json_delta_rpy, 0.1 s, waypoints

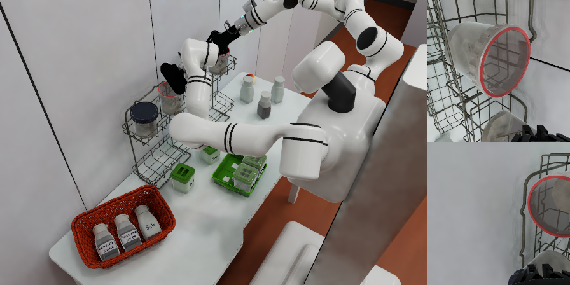R 516 -145 381, 65 43 -63, -71 4 -70, 13. L 525 -39 381, 59 -50 -63, 70 -5 71, 13. Camera -144 757 1102, 39 -56 -73, -82 -58 1

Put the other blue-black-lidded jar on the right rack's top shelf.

{"right": {"position": {"x": 4.1, "y": 16.1, "z": 5.8}, "rotation": {"roll": 1.8, "pitch": -0.5, "yaw": 1.2}, "grip": 0.22}, "left": {"position": {"x": 0.8, "y": -10.3, "z": 7.9}, "rotation": {"roll": -1.6, "pitch": -0.1, "yaw": -1.3}, "grip": 0.23}}
